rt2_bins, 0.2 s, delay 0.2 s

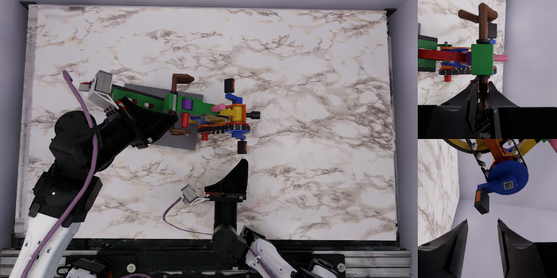R 295 -88 141, 100 -4 -4, 5 17 98, 39. L 396 79 270, 66 -63 -41, 2 -54 84, 10. Camera 301 0 853, 8 -1 -100, 0 -100 1

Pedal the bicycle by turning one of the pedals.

0 133 129 127 129 128 129 140 128 128 128 128 128 128 255
